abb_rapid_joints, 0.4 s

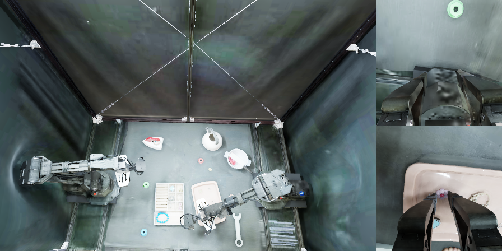R joints 20 20 17 -1 52 0, -138 -102 16, 1 0 -100, 93 37 1, 13. L joints 12 -35 50 0 75 -2, 35 318 131, 0 0 -100, -98 -22 0, 39. Camera -221 12 1251, 44 -1 -90, 2 -100 2
T_ROB_R: MoveAbsJ [19.8,19.9,17.1,-1.1,52.3,0.2], vmax, fine, tool0;
T_ROB_R: g_MoveTo 13.4;
T_ROB_L: MoveAbsJ [11.7,-35.0,50.4,0.2,74.7,-2.0], vmax, fine, tool0;
T_ROB_L: g_MoveTo 39.5;

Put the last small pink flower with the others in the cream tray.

T_ROB_R: MoveAbsJ [19.3,17.2,13.1,-0.9,59.3,-0.4], vmax, fine, tool0;
T_ROB_R: g_MoveTo 0.0;
T_ROB_L: g_MoveTo 40.0;
